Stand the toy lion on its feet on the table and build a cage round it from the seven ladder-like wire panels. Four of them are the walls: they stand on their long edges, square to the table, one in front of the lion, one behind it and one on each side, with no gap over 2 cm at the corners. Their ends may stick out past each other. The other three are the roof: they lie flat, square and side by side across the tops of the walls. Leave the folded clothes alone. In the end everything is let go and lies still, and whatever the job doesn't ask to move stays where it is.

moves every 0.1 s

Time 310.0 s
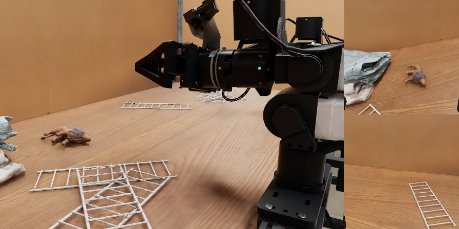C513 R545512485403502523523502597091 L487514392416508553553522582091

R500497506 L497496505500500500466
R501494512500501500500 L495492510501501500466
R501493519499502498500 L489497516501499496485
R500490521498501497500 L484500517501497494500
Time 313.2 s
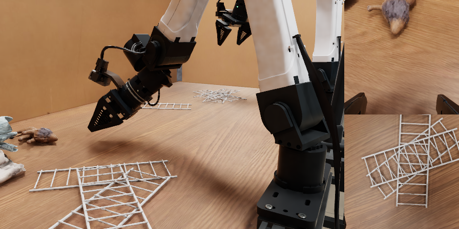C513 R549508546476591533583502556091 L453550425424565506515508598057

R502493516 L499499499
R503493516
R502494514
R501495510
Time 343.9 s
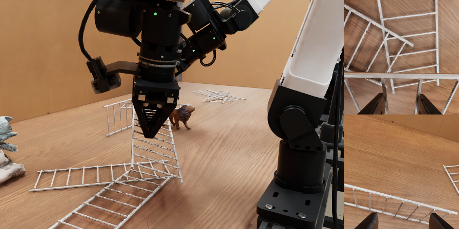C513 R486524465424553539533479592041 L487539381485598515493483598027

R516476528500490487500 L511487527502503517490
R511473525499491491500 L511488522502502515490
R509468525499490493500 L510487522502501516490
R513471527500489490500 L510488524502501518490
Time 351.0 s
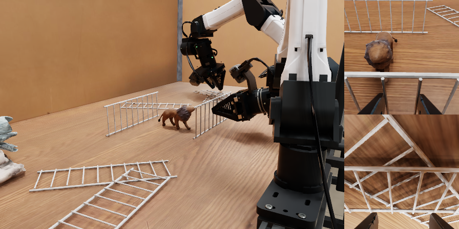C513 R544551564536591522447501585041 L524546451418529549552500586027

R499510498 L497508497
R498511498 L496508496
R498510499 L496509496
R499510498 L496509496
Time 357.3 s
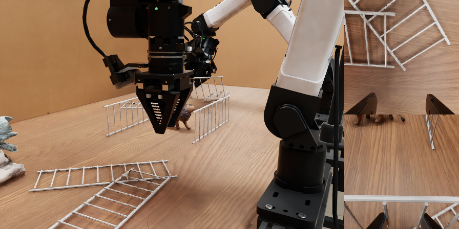C513 R514540508465567434417511555027 L493539382499600499540501592041

R475485463485495521490 L480492485498506487500
R478487467486496518490 L480494488499505490500
R479492464487497515490 L478496485498505490500
R479498463489499513490 L477495479496505488500
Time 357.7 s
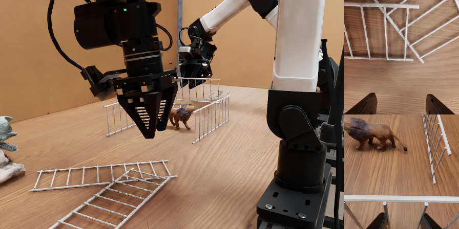C513 R507540498459554426413502549027 L489539375519598493540499591041

R484498468490499509490 L477496482497504491500
R491496471491500505490 L475498479497504493500
R492495479493502505490 L474497474497504493500
R496497481494502504490 L471499471496504493500
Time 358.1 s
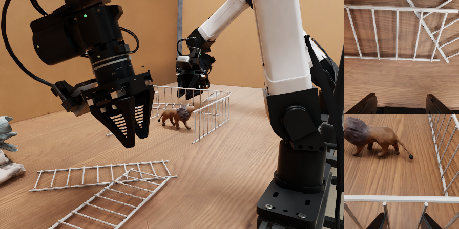C513 R505546491459550424412501548027 L483540369530595489539498592041

R496491483495502504490 L473502471497504495500
R496487487496502505490 L475502475498505498500
R498486490496502503490 L478501478499505500500
R498485492496502502490 L484499485500505501500
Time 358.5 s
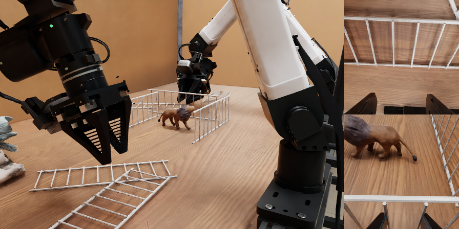C513 R505549488457548424413500549027 L475542359536592486540499592041

R497485493497501502490 L487501490500504501500
R497485494497501501490 L488504492501503501500
R497485494498501502490 L488506493501503502500
R497485495 L488506494501503503500
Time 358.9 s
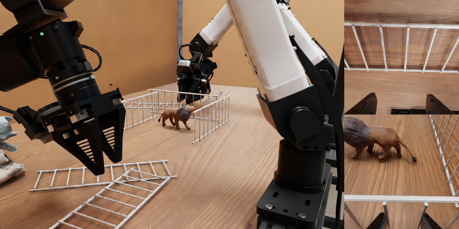C513 R505548487457547423413501550027 L474545356537592485541498591041

R498485494 L489503496501503503500
R497486496 L492504498
R497487498499500503490 L493505499
R497490500499500503490 L495507500
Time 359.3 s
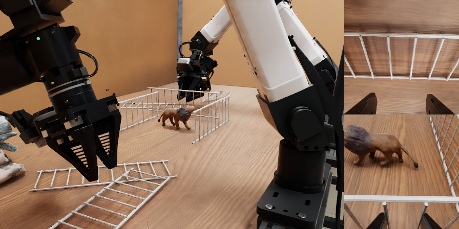C513 R505546486456547423414502550027 L472547355535593485542499591041

R497493501499500503490 L497506500
R498496501 L499504500
R498497501 L501503500
R498498501 L501502500
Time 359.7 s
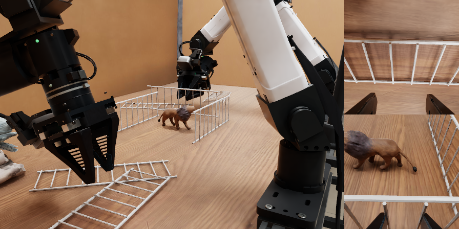C513 R505545486456545423414501550027 L471547355534593485542499591041

R499498501 L501502500
R499498502 L501502500
R499499502 L501502500
R498499502
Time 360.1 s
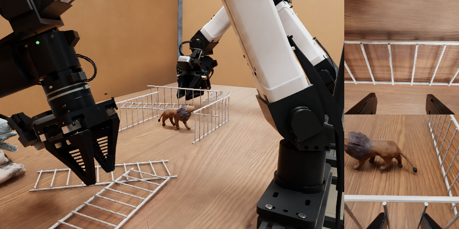C513 R505545486456545423414501550027 L471548355534593485543499590041

R498499502
hold
hold
hold
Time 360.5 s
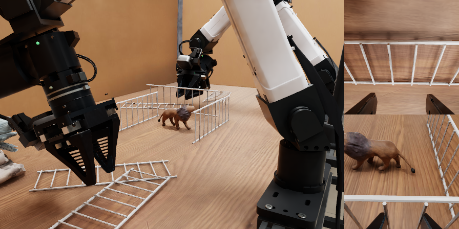C513 R504545486455545423413500550027 L471548355534593485543498590041

hold
R500502499 L500503500
R500502497 L500506500500500499500
R501503496 L501506500
R502504494 L501507500
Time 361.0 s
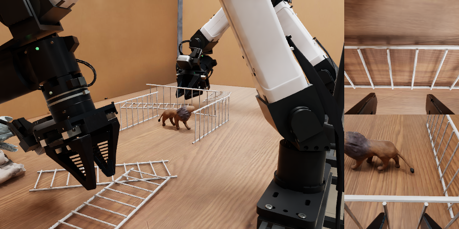C513 R504545486455545423413499550027 L471550355535593485543498590041

R503505493 L501507500
R504506491 L501507500499499499500
R505507490498500497490 L502507500
R505507490498500497490 L501508500
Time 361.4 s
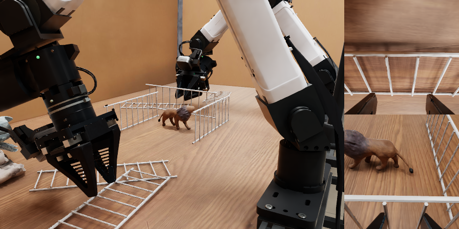C513 R504546486455546423413498550027 L472552355536592485543498590041

R505506490498500497490 L501506501
R505506491498500497490 L500506501
R505506491498500497490 L500507501
R505506492498500497490 L500507501
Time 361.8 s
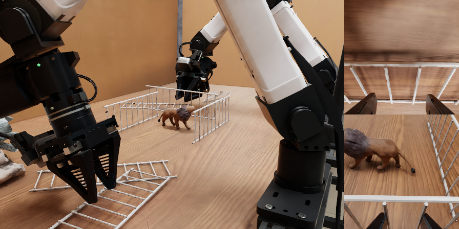C513 R504546485455546423413498550027 L472555355536592485543498590041

R505506492498500497490 L501507501
R504507493498500497490 L501507501
R505508493498500497490 L501506501
R505508493498500497490 L501505500
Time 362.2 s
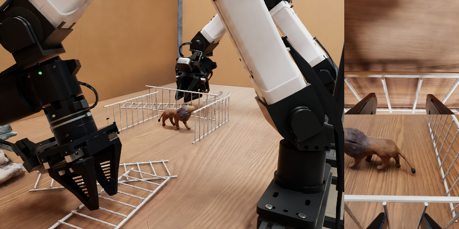C513 R504547485455546423413497550027 L472557355536592485543498590041

R505508493498500497490 L500503500
R505507493498500497490
R505507493497500497490
R505507493497500497490
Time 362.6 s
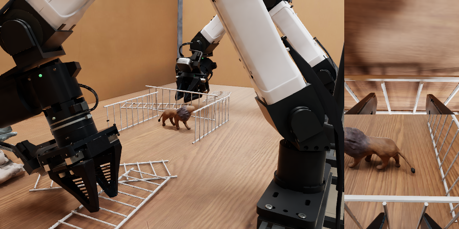C513 R504547485455545423413497550027 L472558355536592485543498590041

R505507493498500497490
R504506494498500497490
R503504496498501497490
R501503499
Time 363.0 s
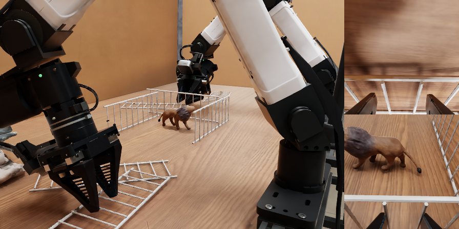C513 R505548483456545423413500550027 L472558355536592485543498590041

hold
hold
hold
R500501500500500500515 L500500501500500500473
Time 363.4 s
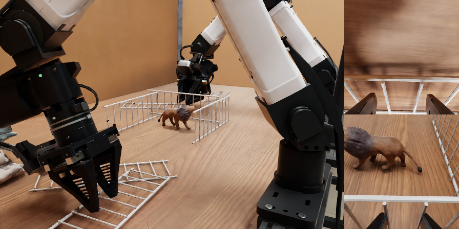C513 R505548483456545423413501550029 L472558355536592485542498591034

R500501500500500500515 L500500501500500500473
R500501500500500500511 L500500501500500500487
L500500501500500500488
R501502500 L500500501500500500488
R501502500
R504498510502502500500 L493490500500500502490
R506495520503504501500 L487480500500500505490
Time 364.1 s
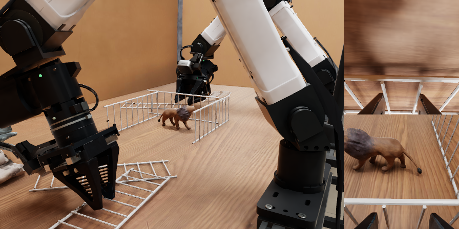C513 R505548483455544423414501550041 L472557355536592485542498591027

R508493528504504502500 L488471504501501506490
R509492537505503502500 L488464509503503507490
R510489543507504502500 L494458516508507508490
R509488548509504503500 L496454523513510510490
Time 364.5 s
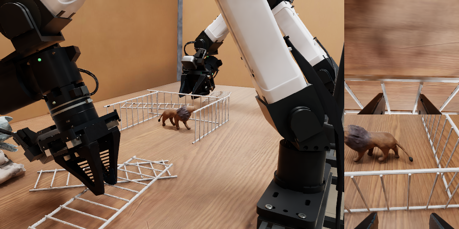C513 R508545492451545425417502555041 L473551356537592485544497590027

R509495536508503502500 L495462521512510510490
R512500532507507497500 L498468523516513509490
R518503530506511491500 L503473525519515507490
R520502533505516486500 L505473528522518507490
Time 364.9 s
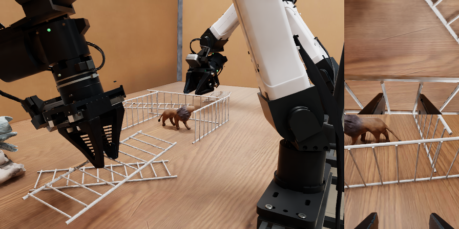C513 R512545500448549430420502560041 L473545360530595492552491585027

R519498537506519484500 L507474531524520508490
R517497537506521483500 L507476533525521508490
R517498536505522482500 L508477534526522508490
R518499537504523481500 L507478535526522509490
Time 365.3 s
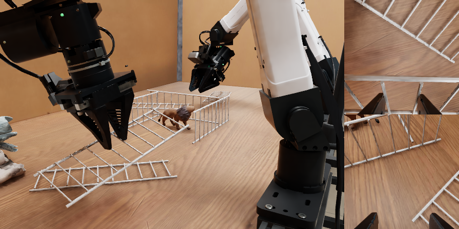C513 R517544511443561445436509576041 L475539368526596508567476570027

R519499539505524481500 L507478535526522509490
R519499541506524482500 L506478537527521510490
R520498541506525482500 L506478537527521510490
R520498542506525482500 L506479538528521511490
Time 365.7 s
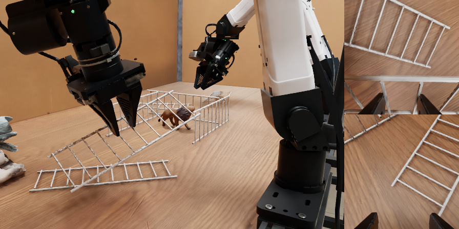C513 R521544522443572461457514589041 L477536376524594524579467551027

R521498542506525482500 L506479539528521512490
R520496544507525482500 L507480540528521512490
R518493548509525483500 L507479540528521512490
R517489551510525484500 L507480540529521512490
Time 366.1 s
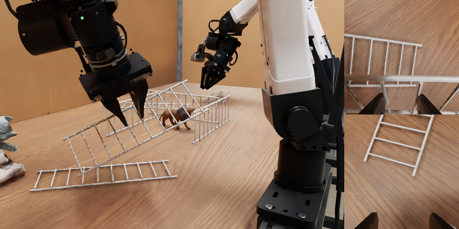C513 R527545531450583475481517597041 L480535385525589539588462528027

R518488551510525484500 L507480539529520512490
R520489550510526484500 L508481540529520512490
R521491549510526483500 L508482540529520512490
R523493551509526482500 L509484539530520512490
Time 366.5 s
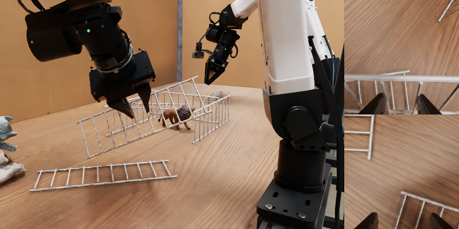C513 R531542543459591492505511599041 L482534394527580553594466503027

R525495555508526482500 L509485539530520511490
R526503557507522485500 L509488537529519510490
R529511555505518486500 L509491537529518509490
R525513542503512489500 L507491529524514507490
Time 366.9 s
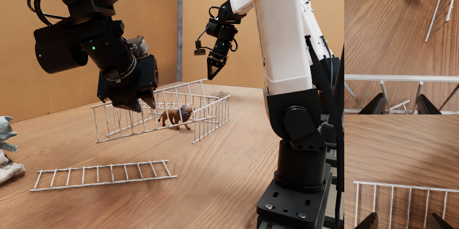C513 R536541557470595504525504597041 L485534403533570563594474480027

R520517534503508492500 L507491529524514507490
R515521528502504495500 L507492531525515508490
R512523522501503496500 L509497536528517509490
R510524518502502496500 L511500540529517509490
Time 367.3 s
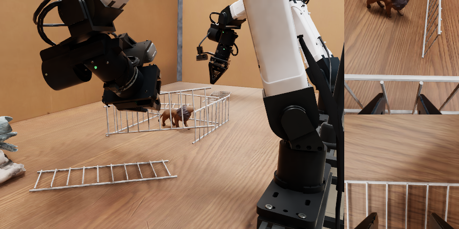C513 R539545563472596505530503595041 L487536410540560569591484461027

R508516513502501497500 L511503541526514507490
R508512509501501496500 L510502539522510505490
R510512506500501496500 L509501534518506503490
R510512506500501496500 L507495523514503501490
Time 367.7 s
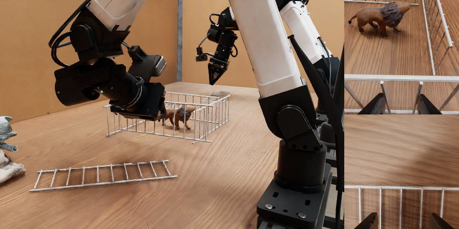C513 R538546564472596507530502595041 L490541420545553572586497449027

R510512506500501496500 L505495519511501499490
R510512506500501496500 L502496517509500498490
R509511506500501496500 L502498518508499497490
R506507504 L503498516507499496490
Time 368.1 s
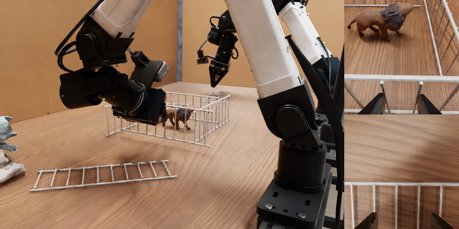C513 R540549565475597506531502595041 L490544424545551573585500447027

R503502503 L504496514507499496490
R500498502 L502495512506498496490
R499498502 L501495511506498496490
R499498501 L500495511506498496490
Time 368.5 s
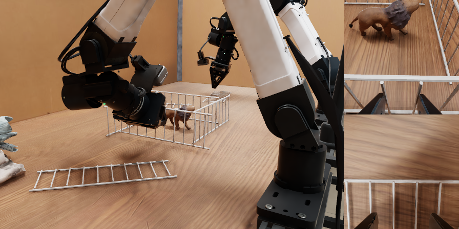C513 R541549565476597507531501595041 L490546426544551574586500448027

R499498501 L501495510506499496490
R499498501 L502492509506499496490
R499498501 L502490508507500497490
R499498501 L502489507507500498490
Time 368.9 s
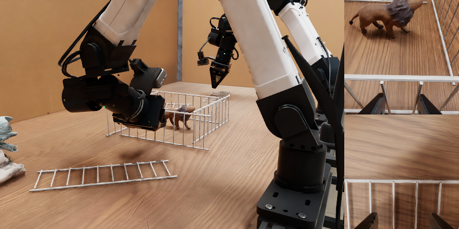C513 R541549565476597507531501595041 L490548427545551574586498449027

R499498501 L502489507507500498490
R499498501 L502488508507500498490
R499498501 L502488507507500498490
R499498501 L501490506506500499490
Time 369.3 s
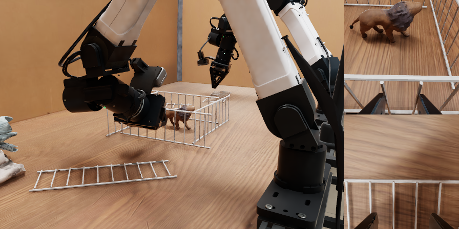C513 R541549565476597507531501595041 L490547427545548575586498449027

R499498501 L500492505505500500490
R499498501 L500494503503500500490
L500496502
L499498501
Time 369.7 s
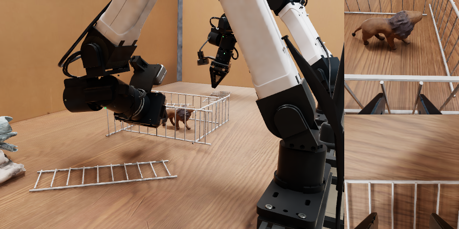C513 R541549565476597507531501595041 L491545428546545577586499449027

hold
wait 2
R500502500 L499500502
R499506501 L499502504
R500507500 L500502504
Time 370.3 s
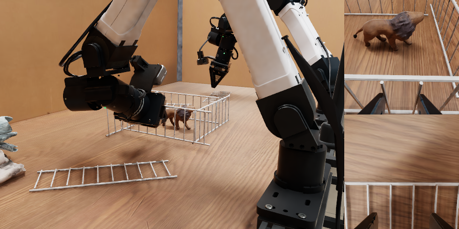C513 R540549566475596508531500595041 L490545429545545577586501449027

R500510499 L501503503
R501514497 L500504503
R502515496 L501504502
R503518494497500499500 L501505502
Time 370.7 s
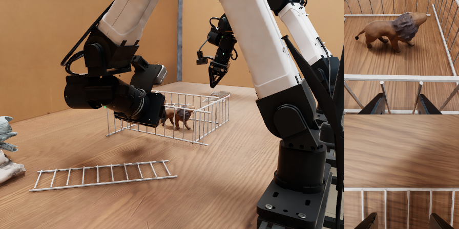C513 R540549568474596511531498595041 L490545431545545577586502449027

R504520493496500498500 L501506503
R505521492496500498500 L501506502
R505523491495500498500 L502507502499500497490
R505523490495500498500 L501508501
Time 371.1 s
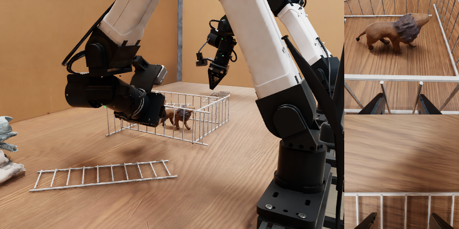C513 R539551568474596511531497595041 L490546432545545577586503448027

R505522490495500498500 L501508501
R505522489495500498500 L501507501
R505523490496500498500 L500507500
R505522489495500498500 L501507500
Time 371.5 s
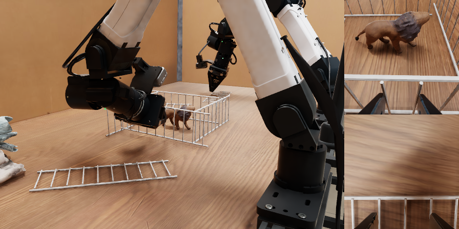C513 R539554569473596511531497595041 L490547432545545577585503448027

R506521489495500498500 L501508499
R505519489495500498500 L501507499
R505516489495500498500 L501507499
R505515489495500498500 L501506499
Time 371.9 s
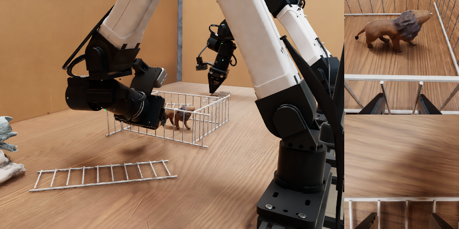C513 R539555568474596511531498595041 L490547432545545577585503448027

R505515489496500498500 L501506499
R505514489496500498500 L501505499
R504512491496500498500 L501505499
R501506495 L501504499
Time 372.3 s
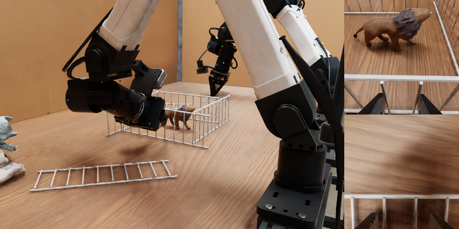C513 R540558566475597508531500595041 L490548432546545577586501448027

R500503497 L500503500
R500500498
R500500498
hold
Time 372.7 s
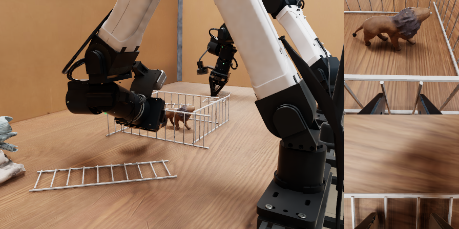C513 R541559566476597507531501595041 L490548432546545577586500448027

hold
hold
R499500500500500500473 L500500500499500501515
R499500500500500500473 L500500499499500501515
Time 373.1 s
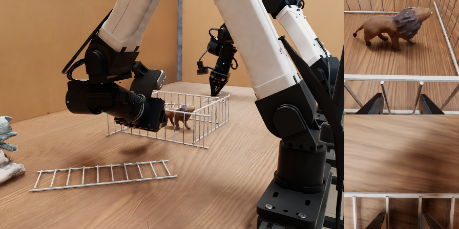C513 R541559566476597507531501595028 L490548432546545577586500449035

R499500500500500500486 L500500499499500501511
R499500500500500500488
R499499500500500500488
R499499500500500500488
R497486506503500502490 L494498494500498502500
R494472512505500503490 L488495488500496504500
R494472512505500503490 L489495489500497504500
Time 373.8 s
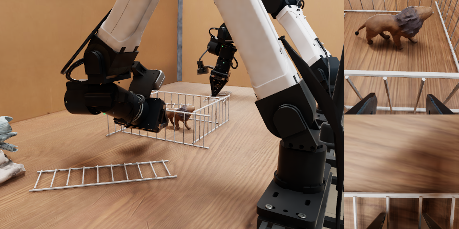C513 R541557566476597506531502595027 L489548431544545578587500450041

R489465508506499504490 L483494484500497505500
R486460500506498503490 L480492482500499506500
R487456487504499502490 L478489474497497507500
R484450479505500503490 L477489470495495509500
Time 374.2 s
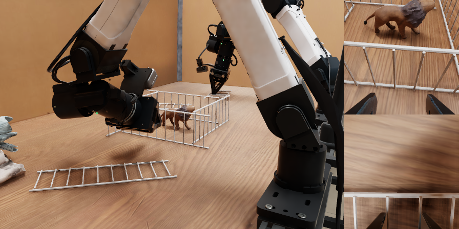C513 R540555562478597503530504595027 L485547424542547578589497455041

R485452486507500504490 L485492477495496508500
R487456481506501503490 L486490481493494508500
R489464474504503502490 L488490481490492507500
R489468471503503501490 L489492480489491505500
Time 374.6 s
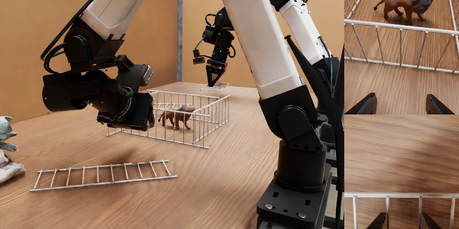C513 R536547554477597503530504595027 L481545419534554577592499460041

R486467469504503501490 L489494480488489503500
R485466468505504502490 L491497480487489502500
R486467465505505501490 L492497480486488501500
R490471476505505502490 L493497484489491501500
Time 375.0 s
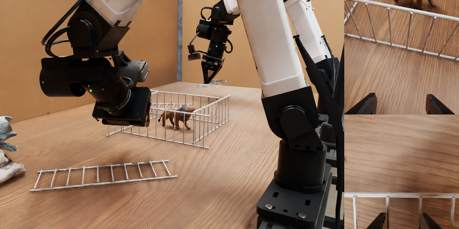C513 R531543544477597503531504595027 L479544415527562574595497468041

R490472477505505502490 L492497484489490501500
R490473473505506501490 L492497482489489501500
R488472466505506501490 L490496480487488502500
R489473474505504502490 L491496484490491502500
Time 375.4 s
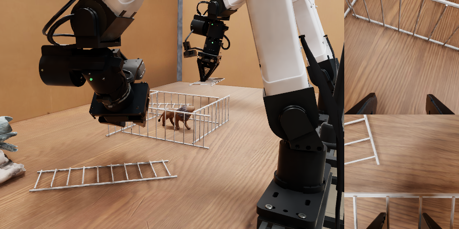C513 R526539532478598503533504594027 L477544410519571568598494479041

R490474475505505503490 L492497483490490502500
R490476472505506503490 L491497482489490502500
R488475465505506502490 L490496479487488503500
R489476474505505503490 L491496483490491503500
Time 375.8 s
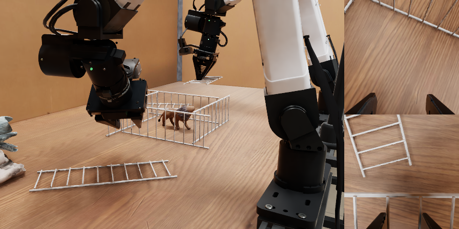C513 R521536522479598504535504594027 L475544407513577562599493488041

R490477475505506503490 L491496482489490502500
R490478472504506503490 L491496480488489502500
R488478466505506503490 L489494478487487503500
R490478473504505504490 L490493481490490504500
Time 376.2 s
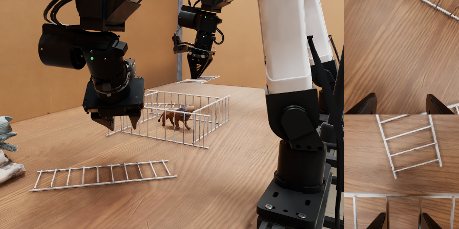C513 R516534511479598504537504593027 L473543403507583555600494497041

R491479474504506503490 L490494480489489503500
R491480473505507503490 L490495479488489503500
R487479467505507504490 L488494477487487503500
R489478475505506505490 L489493480489490503500
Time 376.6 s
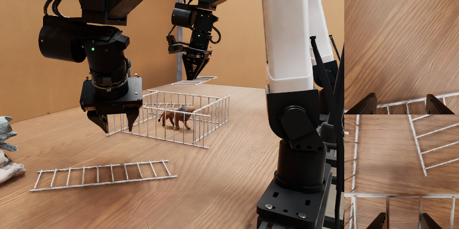C513 R513534499481598505539503592027 L471544399502588547600495507041

R489477476505506505490 L487493478490490503500
R487477475505507505490 L484492475489490505500
R483475468505506506490 L480491472489489506500
R483475477505505507490 L482489478491491506500
